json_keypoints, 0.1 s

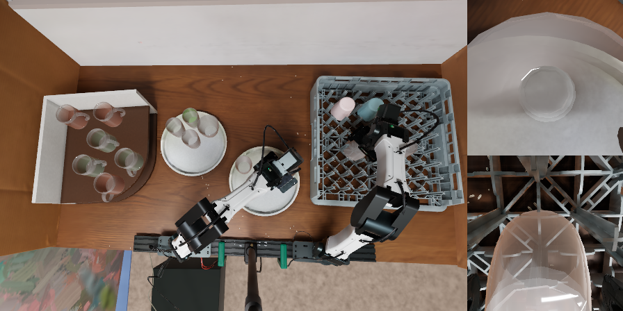R 387 -401 90, 10 -14 -98, -75 -66 2, 76. L 291 -105 65, 21 -27 -94, -78 -63 0, 96. Camera 146 7 1042, 20 7 -98, 3 -100 -6
{"right": {"points": [375.3, -383.8, 208.2, 423.7, -369.2, 89.3, 351.2, -432.4, 90.9]}, "left": {"points": [265.3, -72.6, 178.2, 245.9, -141.2, 65.6, 336.1, -68.5, 65.3]}}

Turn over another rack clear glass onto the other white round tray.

{"right": {"points": [375.7, -384.0, 215.9, 421.8, -375.3, 98.1, 360.0, -429.1, 98.4]}, "left": {"points": [270.2, -78.1, 242.9, 258.1, -156.0, 135.3, 348.6, -82.3, 135.0]}}
